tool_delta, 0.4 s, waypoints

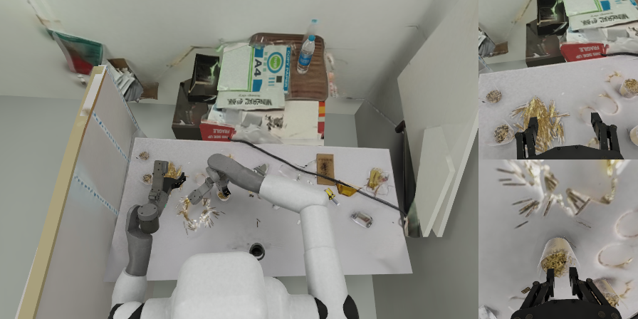R -60 1177 354, -1 100 0, -60 0 80, 20. L -246 1055 385, 11 59 80, 99 -1 -13, 72. Camera 1253, 1 92 39, 100 -1 0

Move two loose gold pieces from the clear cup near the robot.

R501500501500499499499
